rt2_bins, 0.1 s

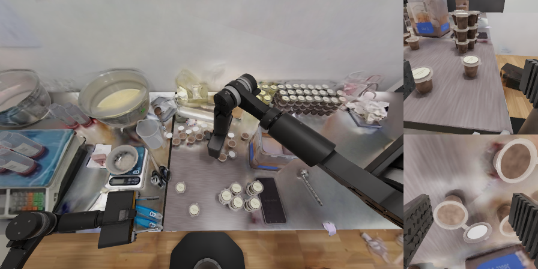R 572 -33 75, 7 -7 -100, 92 -38 9, 59. L 332 191 89, 10 -98 -18, -99 -10 0, 80. Camera 293 46 631, 52 -1 -85, -1 -100 1

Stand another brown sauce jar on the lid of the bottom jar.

0 136 117 125 126 127 106 64 128 128 128 128 128 128 0
